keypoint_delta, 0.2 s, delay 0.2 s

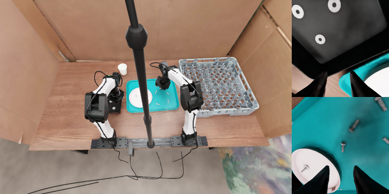R 87 895 583, -26 96 13, 89 29 -36, 33. L -218 909 469, 0 100 -7, 56 6 82, 31. Camera 989, -1 87 49, 100 2 0

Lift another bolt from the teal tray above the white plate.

R491504523531515500529502472 L458514473504498514495503509
